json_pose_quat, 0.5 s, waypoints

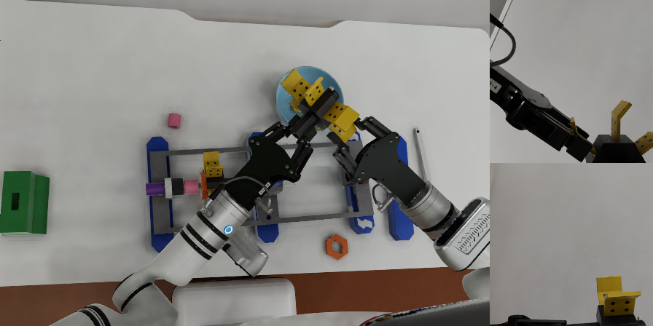R 329 -51 342, 67 73 11, 70 -67 23, 32. L 332 13 330, 70 -68 22, 69 54 -49, 22. Camera 153 197 892, 23 -17 -96, -5 -98 17
{"right": {"position": [0.329, -0.051, 0.342], "rotation": [0.217, -0.574, -0.340, -0.713], "gripper": 0.032}, "left": {"position": [0.332, 0.013, 0.330], "rotation": [0.624, 0.078, 0.618, -0.471], "gripper": 0.022}}

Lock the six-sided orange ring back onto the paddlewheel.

{"right": {"position": [0.309, -0.073, 0.340], "rotation": [0.218, -0.574, -0.340, -0.713], "gripper": 0.039}, "left": {"position": [0.332, 0.013, 0.331], "gripper": 0.000}}
